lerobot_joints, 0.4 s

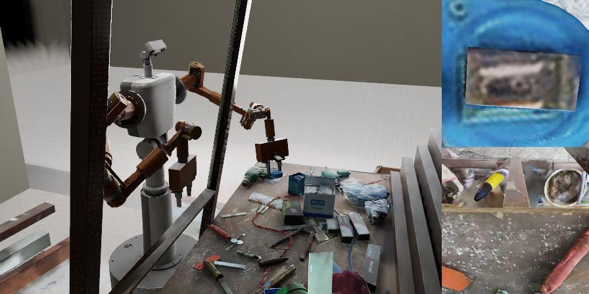R joints 139 -36 -108 -115 90 121 -121, 342 -454 174, 0 0 -100, -2 100 0, 84. L joints 14 94 -32 -62 -58 86 -30, 587 17 123, 19 -16 -97, -64 -77 0, 53. Camera 934 -1678 875, -32 88 -34, 94 34 0
{"right_j1.pos": 138.7, "right_j2.pos": -35.8, "right_j3.pos": -107.9, "right_j4.pos": -115.3, "right_j5.pos": 89.7, "right_j6.pos": 121.0, "right_j7.pos": -120.8, "right_grip.pos": 100, "left_j1.pos": 14.4, "left_j2.pos": 94.1, "left_j3.pos": -31.9, "left_j4.pos": -62.4, "left_j5.pos": -57.9, "left_j6.pos": 86.3, "left_j7.pos": -30.3, "left_grip.pos": 63}

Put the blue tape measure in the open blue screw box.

{"right_j1.pos": 138.7, "right_j2.pos": -35.8, "right_j3.pos": -107.9, "right_j4.pos": -115.3, "right_j5.pos": 89.7, "right_j6.pos": 121.0, "right_j7.pos": -120.8, "right_grip.pos": 100, "left_j1.pos": 12.3, "left_j2.pos": 93.8, "left_j3.pos": -36.0, "left_j4.pos": -49.2, "left_j5.pos": -53.3, "left_j6.pos": 85.6, "left_j7.pos": -37.0, "left_grip.pos": 50}
